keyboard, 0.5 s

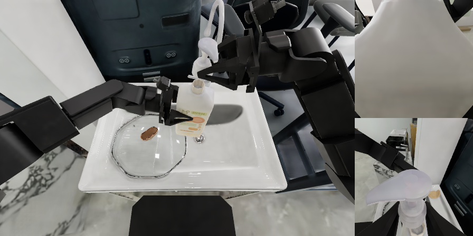R 52 219 248, -96 26 11, 10 -6 99, 35. L 41 395 266, 98 13 -12, -12 2 -99, 61. Base. Camera 568, 0 86 51, 100 0 0

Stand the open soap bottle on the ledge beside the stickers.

R> d4 f7 w6 k1 e1 l1 x35 L> d7 r13 s4 i1 e1 l2 x41
